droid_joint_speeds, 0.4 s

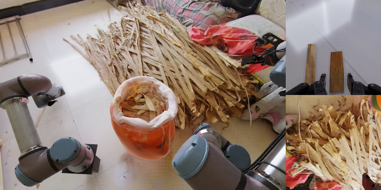R joints 46 -127 110 -95 -69 -42, 379 -442 745, 51 1 -86, -4 100 -1, 88. L joints 124 -12 76 -177 -110 218, 618 872 31, 49 -6 -87, -12 -99 0, 43. Camera -150 50 1265, 53 0 -85, 5 -100 2

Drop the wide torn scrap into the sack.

[0.00, 0.00, 0.00, 0.00, 0.00, 0.00, 0.00, -0.01, 0.02, -0.03, 0.01, 0.00, -0.01, 0.51]
